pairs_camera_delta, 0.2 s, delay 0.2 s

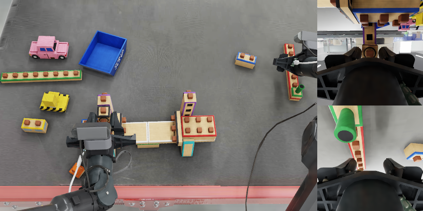R 427 -136 977, -4 -20 98, -99 -13 -6, 54. L -141 32 767, -7 -73 68, -100 3 -7, 34. Camera 840, 3 -46 -88

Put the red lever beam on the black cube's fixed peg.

R: position x=+21 y=-21 z=-12 rotation rx=+5.2 ry=+4.9 rz=-1.3 grip=-1 | L: position x=+0 y=+0 z=+0 rotation rx=+0.0 ry=+0.1 rz=-0.1 grip=-1
